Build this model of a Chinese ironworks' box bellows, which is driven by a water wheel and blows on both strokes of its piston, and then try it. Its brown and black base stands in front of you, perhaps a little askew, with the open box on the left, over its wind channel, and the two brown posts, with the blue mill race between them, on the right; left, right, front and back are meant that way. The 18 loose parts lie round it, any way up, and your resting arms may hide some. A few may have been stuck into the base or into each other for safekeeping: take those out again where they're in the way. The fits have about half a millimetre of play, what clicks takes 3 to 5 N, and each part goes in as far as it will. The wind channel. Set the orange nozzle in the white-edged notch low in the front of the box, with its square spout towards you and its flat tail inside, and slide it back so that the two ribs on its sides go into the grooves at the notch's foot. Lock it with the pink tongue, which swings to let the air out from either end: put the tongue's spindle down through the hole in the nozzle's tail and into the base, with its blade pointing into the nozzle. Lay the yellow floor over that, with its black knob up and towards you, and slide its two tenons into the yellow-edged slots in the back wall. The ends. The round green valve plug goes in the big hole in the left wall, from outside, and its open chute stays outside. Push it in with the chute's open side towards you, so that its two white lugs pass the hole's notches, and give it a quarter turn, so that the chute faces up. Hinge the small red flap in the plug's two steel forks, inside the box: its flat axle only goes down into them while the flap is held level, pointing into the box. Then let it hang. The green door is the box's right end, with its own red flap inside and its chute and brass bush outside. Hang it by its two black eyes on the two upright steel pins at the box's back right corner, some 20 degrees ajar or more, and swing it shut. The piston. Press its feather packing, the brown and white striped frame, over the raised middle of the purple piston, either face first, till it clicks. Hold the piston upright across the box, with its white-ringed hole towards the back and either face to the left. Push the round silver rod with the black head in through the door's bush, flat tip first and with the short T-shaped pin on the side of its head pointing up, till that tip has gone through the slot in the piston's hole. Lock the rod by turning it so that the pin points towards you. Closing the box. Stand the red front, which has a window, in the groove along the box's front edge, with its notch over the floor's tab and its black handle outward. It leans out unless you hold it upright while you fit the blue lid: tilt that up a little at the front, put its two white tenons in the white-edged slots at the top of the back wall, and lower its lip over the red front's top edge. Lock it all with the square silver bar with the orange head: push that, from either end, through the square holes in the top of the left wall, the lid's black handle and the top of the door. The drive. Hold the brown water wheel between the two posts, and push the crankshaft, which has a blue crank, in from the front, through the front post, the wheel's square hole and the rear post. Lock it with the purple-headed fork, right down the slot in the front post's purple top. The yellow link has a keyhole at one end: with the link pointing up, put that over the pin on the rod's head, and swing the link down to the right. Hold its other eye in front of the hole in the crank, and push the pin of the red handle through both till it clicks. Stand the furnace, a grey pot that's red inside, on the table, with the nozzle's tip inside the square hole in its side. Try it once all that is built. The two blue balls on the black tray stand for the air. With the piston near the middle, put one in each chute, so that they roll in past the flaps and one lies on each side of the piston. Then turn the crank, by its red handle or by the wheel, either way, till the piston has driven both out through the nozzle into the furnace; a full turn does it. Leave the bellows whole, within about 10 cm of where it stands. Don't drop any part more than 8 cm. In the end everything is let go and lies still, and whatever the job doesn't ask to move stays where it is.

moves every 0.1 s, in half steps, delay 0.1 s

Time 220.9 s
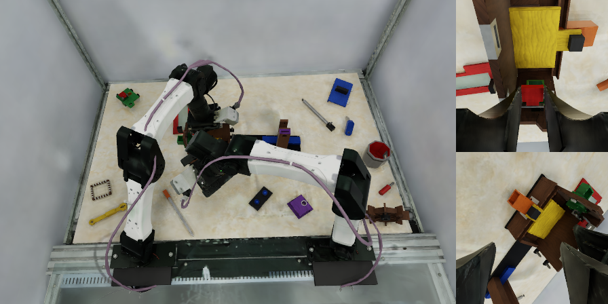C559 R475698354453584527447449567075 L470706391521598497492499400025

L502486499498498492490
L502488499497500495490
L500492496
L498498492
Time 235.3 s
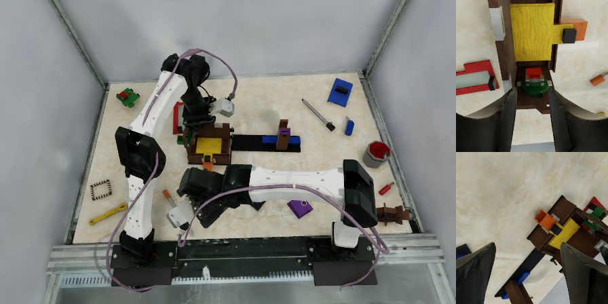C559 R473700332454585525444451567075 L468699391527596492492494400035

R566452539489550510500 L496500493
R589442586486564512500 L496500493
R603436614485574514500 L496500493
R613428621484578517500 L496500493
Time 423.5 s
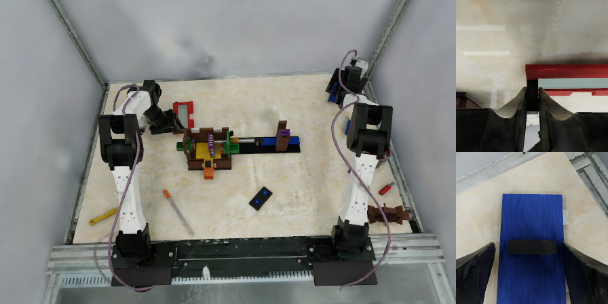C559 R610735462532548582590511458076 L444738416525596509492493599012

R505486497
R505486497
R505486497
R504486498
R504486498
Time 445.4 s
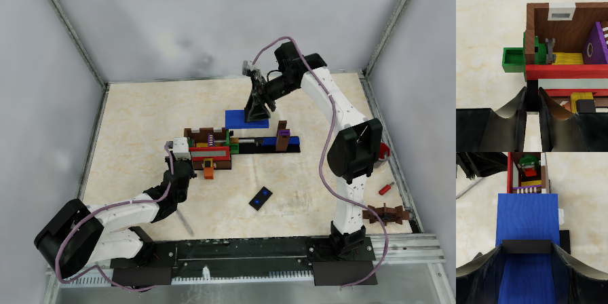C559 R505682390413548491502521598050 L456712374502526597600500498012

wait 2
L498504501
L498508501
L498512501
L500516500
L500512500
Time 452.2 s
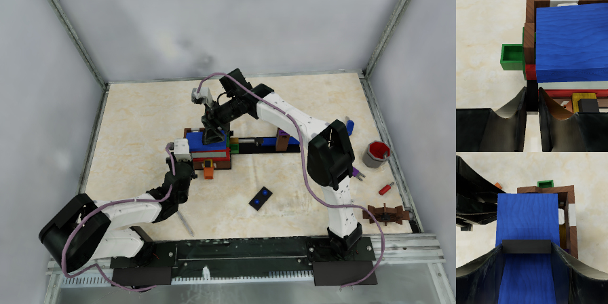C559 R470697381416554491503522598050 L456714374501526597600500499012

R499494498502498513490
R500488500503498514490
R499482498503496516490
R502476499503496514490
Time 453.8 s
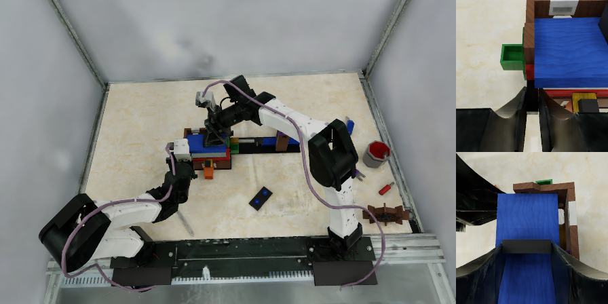C559 R471701381413549491502522598050 L456714374501526597600500499012

R501490497 L502504499
R501492497
R501492497
R501492497 L502504499
R501492497
R501492497
R501492497
R501492497
R500492496
R500492496
R499490498
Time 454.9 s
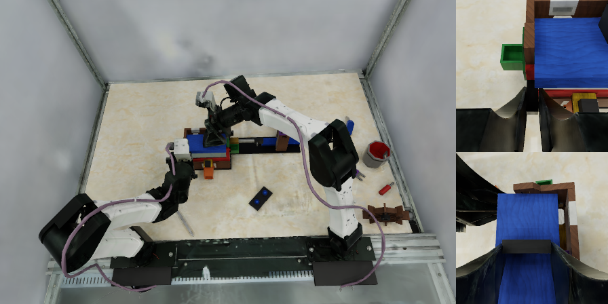C559 R471700381413548491502522598050 L456714374501526597600500499012

R501488502
R500492504
R500492504
R499492507
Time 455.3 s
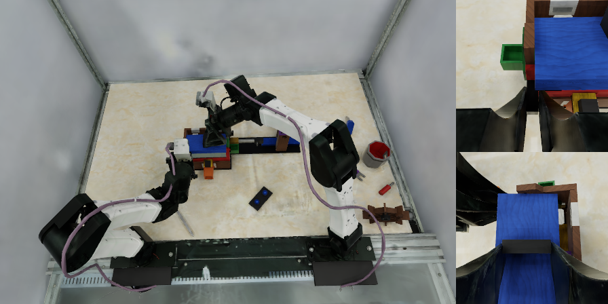C559 R471700380413548490501522597050 L456714374501526597600500499012

R499492507
R497492508
R497490508
R498492510
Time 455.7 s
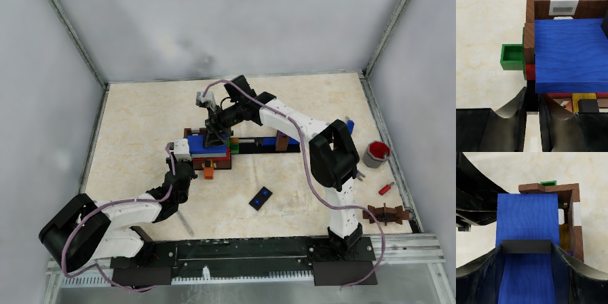C559 R471699380413548489501523597050 L456714374501526597600500499012

R498494510
R498498510
R497502508 L502504499
R497506508
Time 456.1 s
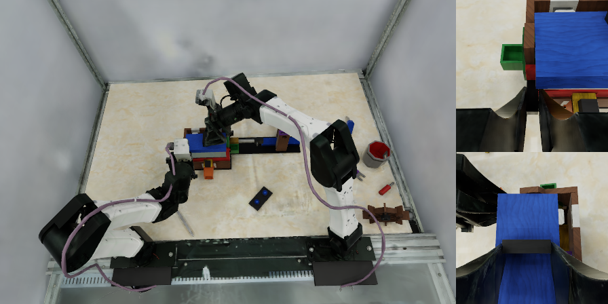C559 R471698380413548489501523597050 L456714374501526597600500499012

R497508508
R497508508
R497508508
R497508508
R496508506
R496508506
R498508505
R498508505
R497508504
R497506504
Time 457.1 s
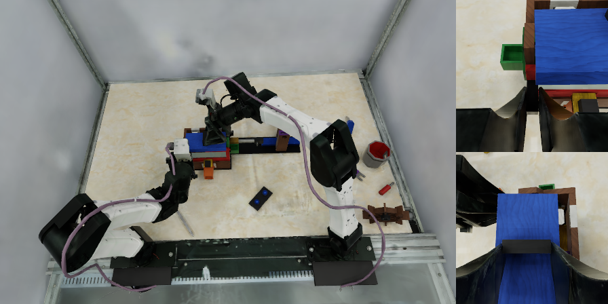C559 R471698381413548490501522597050 L456714374501526597600500499012

R499504503
hold
hold
hold
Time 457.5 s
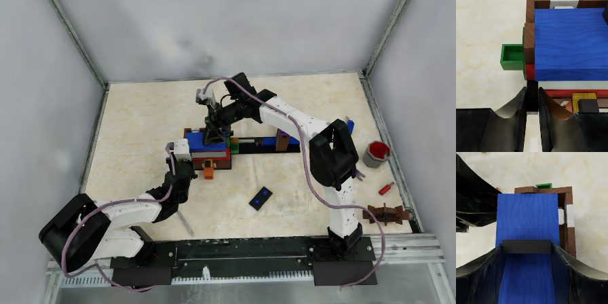C559 R471698382413548491501522598050 L456714374501526597600500499012

hold
R500500500
R501500502
R502500504
R501500506
R500500504
R499502503
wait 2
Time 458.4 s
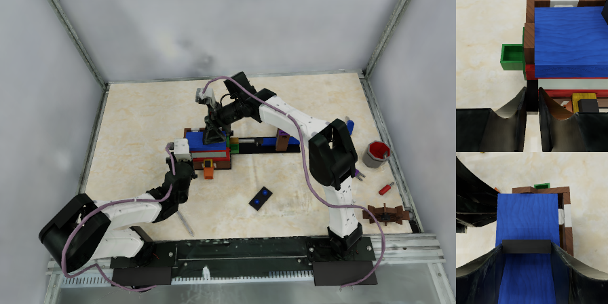C559 R471699382413548491502522598050 L456714374501526597600500499012

R498504501
R498504501
R499504503
R499504503
R499506503
R499506503
R499506503
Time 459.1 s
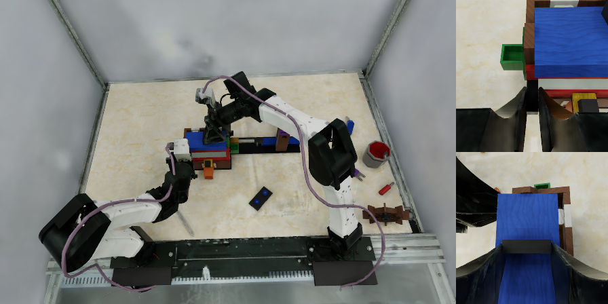C559 R471699382413548490502523597050 L456714374501526597600500499012

R499504503
R497504504
R499502503
R499502503
R499502503
R499502503
R499502503
R499500503
R499500503
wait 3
R499502503
R499504503504498500490
R499504503
R499506503505500502490
R499506503507500501490
R500508504508500503490
R500508504510500502490
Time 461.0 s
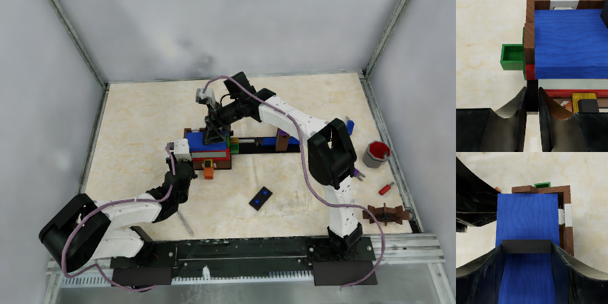C559 R471699382413548490501523597050 L456714374501526597600500499012

R501506506510500502490
R501500502507500501490
R504500503
hold
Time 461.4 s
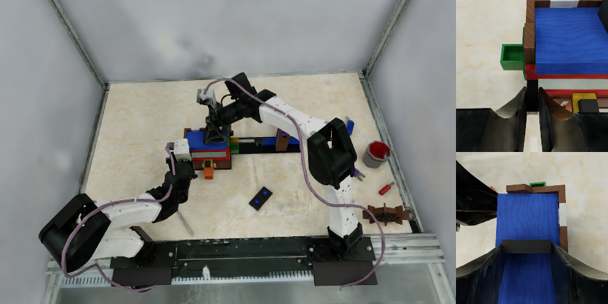C559 R471700383412547491501520598050 L456714374501526597600500499012

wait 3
R502504499511500499490
R502506499516502501490
R503508501522502500490
R501508502524502499490
R501510502525504497490
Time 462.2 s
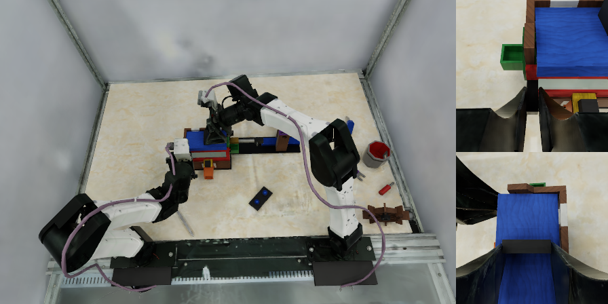C559 R471701383411546493499513599050 L456714374501526597600500499012

R501510502525504497490
R501510502522504496490
R502508504521504497490
R502506504516504497490
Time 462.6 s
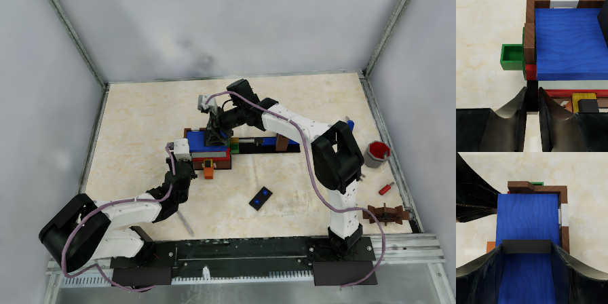C559 R471702383411546497499504600050 L456714374501526597600500499012

R500506504514504497490
R500506504512504497490
R500506504510504497490
R500504504509504496490
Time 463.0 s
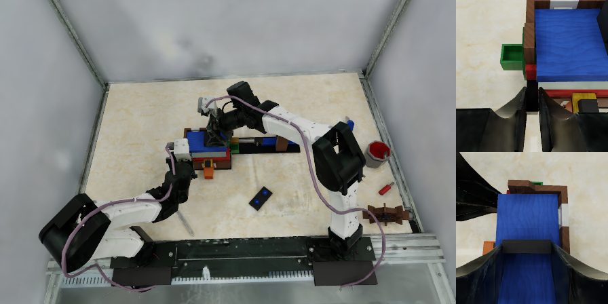C559 R471702382411546499499501600050 L456714374501526597600500499012

R502504504509504496490
R502504504509504496490
R502504504509504496490
R502504504509504496490
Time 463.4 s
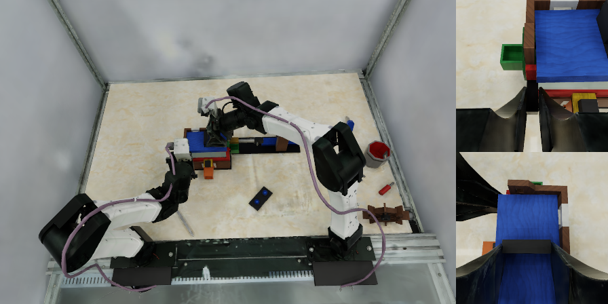C559 R471702383411546499499500600050 L456714374501526597600500499012

R502504504509504496490
R502504504509504496490
R502504504509504496490
R502504504509504496490
R502504504509504496490
R502504504506504495490
R502504504506504495490
R502504504506504495490
R502504504506504495490
R502504504506504495490
R502504504506506495490
R502502504506508495490
R503502505506510495490
R503502505506512495490
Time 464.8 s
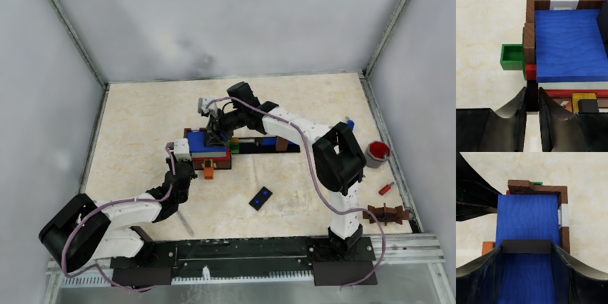C559 R471702382411546500499500600050 L456714374501526597600500499012

R501502506506514495490
R502502508506514495490
R503502505505512493490
R503502505504512494490
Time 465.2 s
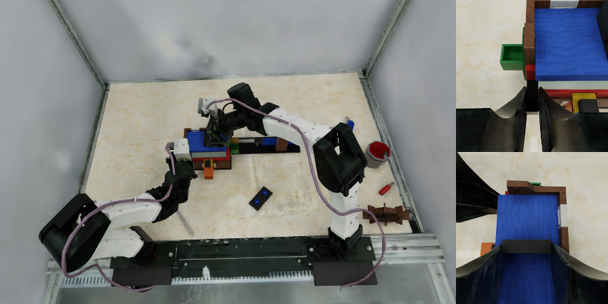C559 R471702383411545501500498600050 L456714374501526597600500499012

R503502505504512494490
R503502505504512494490
R503502505504512494490
R503502505504510494490
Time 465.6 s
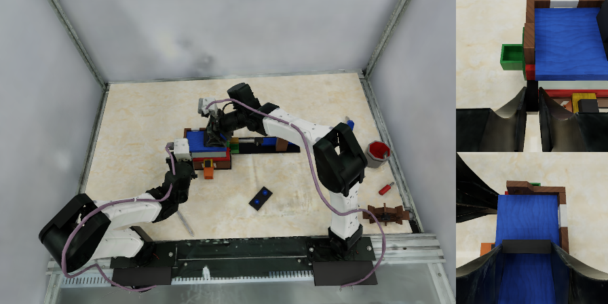C559 R471702383411545501501498600050 L456714374501526597600500499012

R503502505504510494490
R503502505504510494490
R503502505504510494490
R503502505504510494490
R503502505504510494490
R503502505504510494490
R503502505504510494490
R503502505504510494490
R503502505504510494490
R502502504504510494490 L500502500
R504502503504510494490 L500500500
R503502501504510494490 L500500500500500500521
R503500501504510494490 L500500500500500500521
R503500501504510494490 L500500500500500500519
R503502501503510492490 L501492502
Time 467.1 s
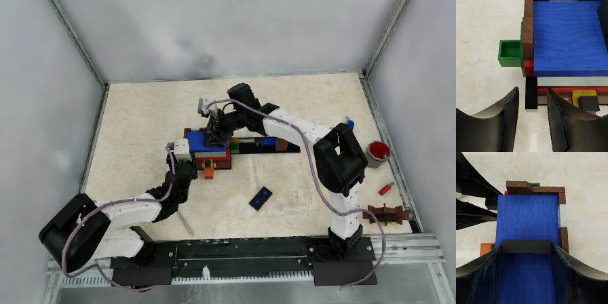C559 R471702383411545502501498600050 L456716374502529596600500498032

R503502501503510492490 L500486504
R503500501503510492490 L500486504506498499500
R503502501504510494490 L500486504506498499500
R503500501504510494490 L500486504506498499500
R503502501503510492490 L500486504506498499500
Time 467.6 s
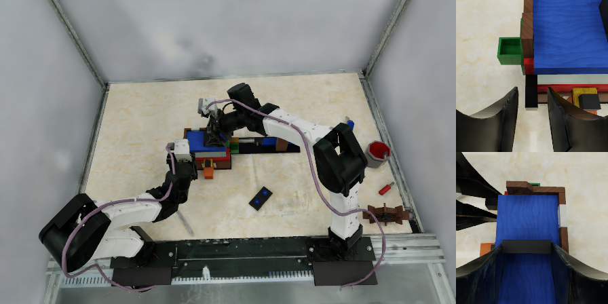C559 R471702383411545502501498600050 L456716374502529596600499498032

R503502501501510493490 L500488504
R503502501501510493490 L499492503
R503500501501510493490 L498496501
R503502501501510493490
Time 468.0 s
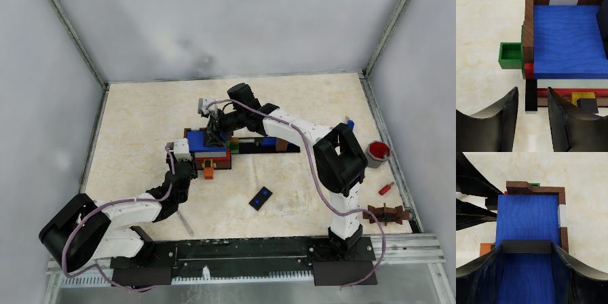C559 R471702383411545502501498600050 L456714375502526596600499499032

R503502501501510493490
R503502501501510493490
R503500501501510493490
R503500501501510493490 L500494487498502501509
R503502501501510493490 L500486473498500501509
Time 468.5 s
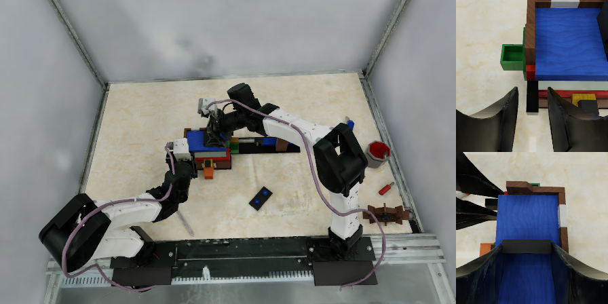C559 R471702383411545502501498600050 L455714375501526597600499499034

R503500501501510493490 L499480461498500501506
R503502501501510493490 L498480454
R503502501501510493490 L491488453495498503500
R503502501501510493490 L489494454491496504500
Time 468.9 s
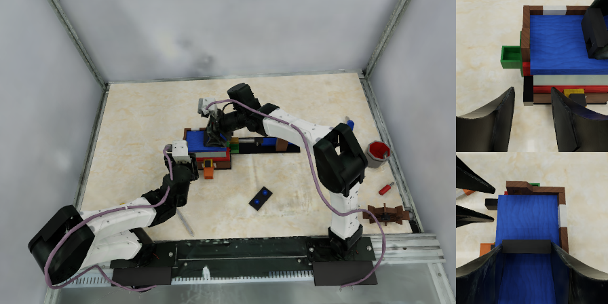C559 R471702383411545502501498600050 L457708370503523597600498497040

R503500501501510493490 L490496452489496505500
R503502501501510493490 L491492449488496503500
R503500501501510493490 L487496455481494507500
R503502501501510493490 L479502461476492510500
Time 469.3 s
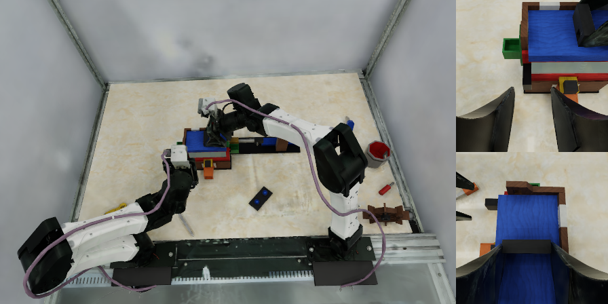C559 R471702383411545502501498600050 L457705363504525597600497497040

R503502501501510493490 L465518475462488514500
R503502501501510493490 L456536479452486515500
R503502501501510493490 L441552480433482513500
R503502501501510493490 L433570477418478509500
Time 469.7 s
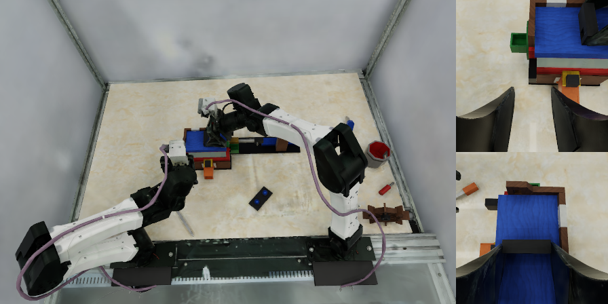C559 R471702383411545502501498600050 L454703363496539592600501504040

R503500501501510493490 L431578465409476500500
R503500501501510493490 L438580450404474491500
R503502501501510493490 L446574435406472481500
R503502501501510493490 L453564427407468474500
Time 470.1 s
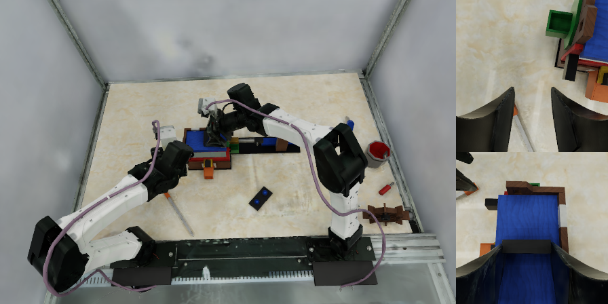C559 R471702383411545502501498600050 L443710364482570569598505521040

R503502501501510493490 L464552422412464465500
R503502501501510493490 L472544420416460461500
R503502501501510493490 L485536423423458455500
R503502501501510493490 L493530426426456454500
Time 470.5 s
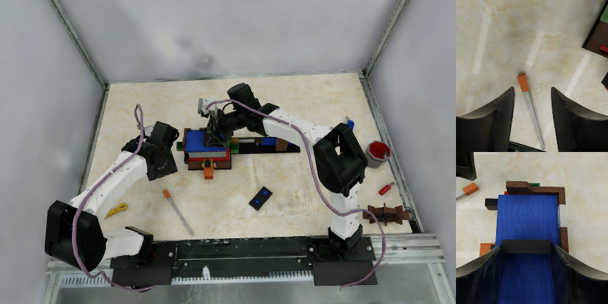C559 R471702383411545502501498600050 L435716359483591537592501540040

R503502501501510493490 L502538432435460454500
R503502501501510493490 L509546440445462456500
R503502501501510493490 L516554446459474467500
R503502501501510493490 L518556455471484476500
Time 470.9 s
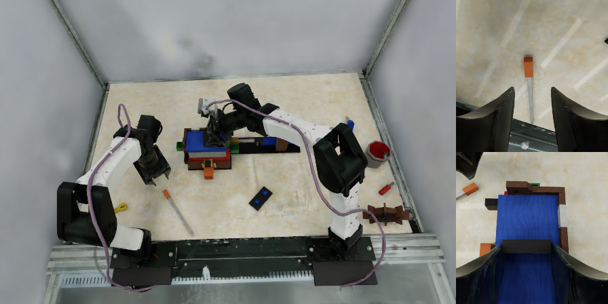C559 R471702383411545502501498600050 L433723356495599513582497557040

R503502501501510493490 L519550457480492486500
R503502501501510493490 L515538466485494487500
R503500501501510493490 L511522472488494490500
R503502501501510493490 L510514475489494492500
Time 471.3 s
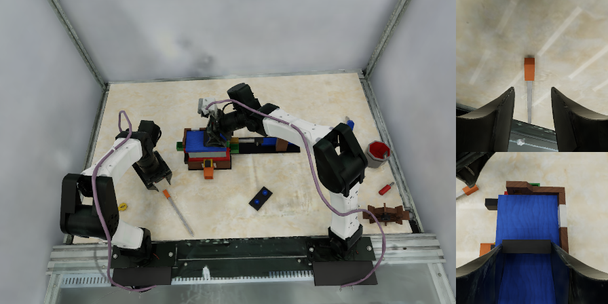C559 R471702383411545502501498600050 L434728354498600509582496558040

R503502501501510493490 L508512471488494493500
R503502501501510493490 L507512468486494494500
R503502501501510493490 L507512463484494494500
R503500501501510493490 L507512463484494494500
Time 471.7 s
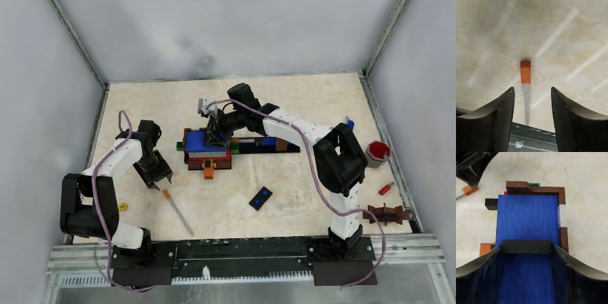C559 R471702383411545502501498600050 L434728354499599510581495558040

R503502501501510493490 L506510466486494494500
R503502501501510493490 L503504474488496495500
R503500501501510493490 L500500482492498497500
R503502501501510493490 L499498489
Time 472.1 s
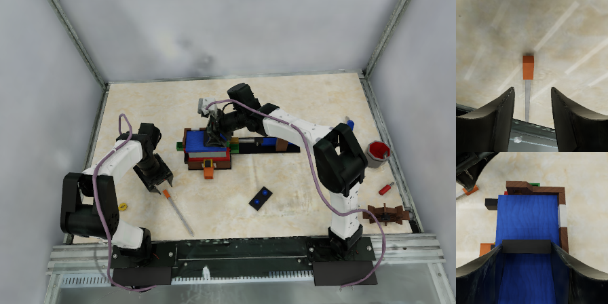C559 R471702383411545502501498600050 L435729351501600505580496560040

R503500501501510493490 L499500494
R503500501501510493490
R503502501501510493490
R503502501501510493490
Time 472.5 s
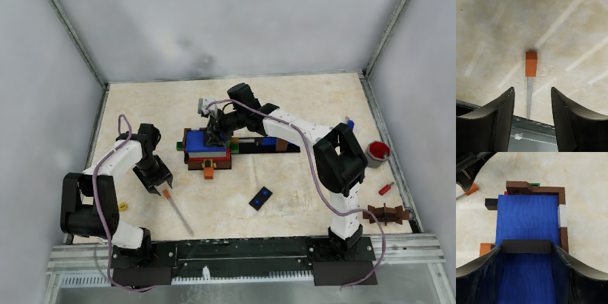C559 R471702383411545502501498600050 L435729350501600504580497560040

R503500501501510493490
R503502501501510493490 L501514497498502501500
R503500501501510493490 L502528495496506502500
R503502501501510493490 L500528496496506502500
R503502501501510493490 L501530502501506502500
R503502501501510493490 L502526513507506501500
R503502501501510493490 L503528514507506501500
